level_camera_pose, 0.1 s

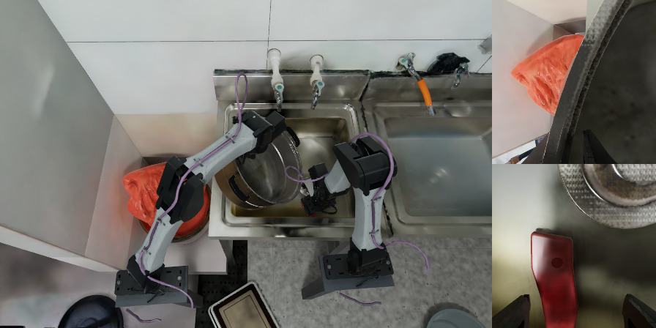R 246 1103 393, -5 99 12, 93 0 37, 57. L -63 833 495, -46 79 40, 87 49 5, 15. Camera 1137, -1 89 46, 100 1 0
R562776348495599512593500537057 L484708374454579540587549505015

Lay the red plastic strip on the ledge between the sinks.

R557780349490599512589504545056 L484708374454579540587549505000
